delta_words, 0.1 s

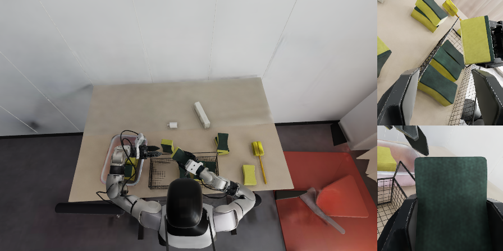R -53 924 366, -77 11 63, 56 -36 74, 50. L -163 915 392, 92 34 20, 37 -55 -75, 47. Camera 1110, -2 86 50, 100 2 0

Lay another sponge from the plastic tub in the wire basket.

R right 15 near 22 tipnear 9 ccw 3 tipleft 4 close 14 L right 4 down 9 away 14 tipaway 9 cw 1 tipleft 7 close 1
